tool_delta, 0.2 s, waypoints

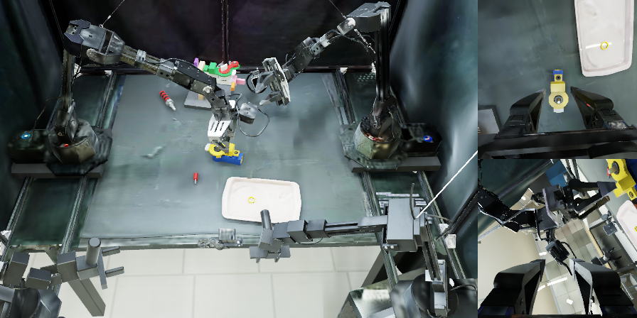R 71 817 943, -60 -6 -80, 37 86 -34, 31. L -25 929 865, 27 96 -8, -26 -1 -97, 53. Camera 1017, 0 76 65, 100 0 0

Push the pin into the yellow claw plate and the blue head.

R500500500500500500501 L500504483498497484481
